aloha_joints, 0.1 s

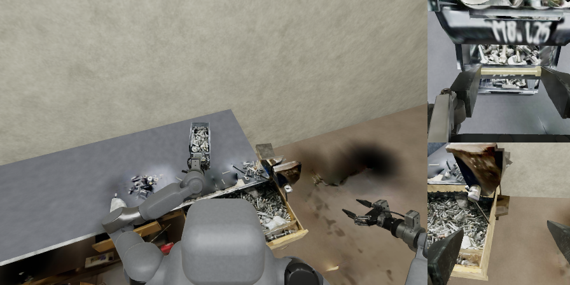R joints -125 39 110 93 42 -22 -75, 305 -561 225, 70 43 -57, 52 -85 -2, 88. L joints 15 -54 29 -114 -93 28 -76, 591 113 128, 80 0 -60, 1 -100 1, 59. Camera -95 11 1166, 62 2 -79, 2 -100 -1
[0.256, -0.948, 0.501, -1.986, -1.618, 0.497, -1.328, 0.67, -2.188, 0.684, 1.920, 1.627, 0.728, -0.390, -1.313, 1.00]

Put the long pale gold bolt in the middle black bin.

[0.191, -0.940, 0.559, -1.933, -1.633, 0.467, -1.290, 0.21, -2.188, 0.684, 1.920, 1.627, 0.728, -0.390, -1.313, 1.00]
